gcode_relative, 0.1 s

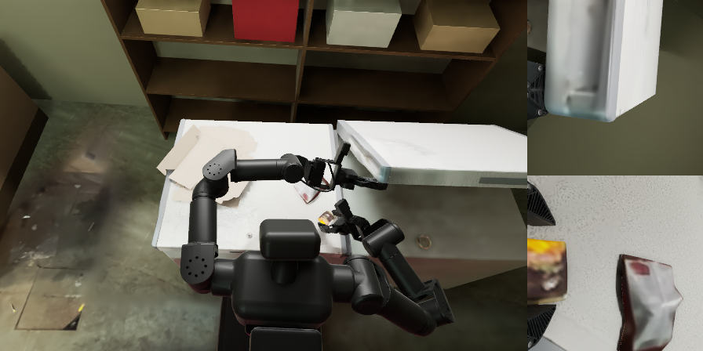R 356 -211 75, 45 45 -77, 70 -71 0, 83. L 359 -347 405, -7 -99 -13, -74 -3 67, 0. Camera -159 48 1347, 49 3 -87, 7 -100 1

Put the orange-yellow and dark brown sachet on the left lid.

T1 G91 G1 X-0.5 Y-0.2 Z-0.4 A0.0 B0.0 C0.0 S86.5
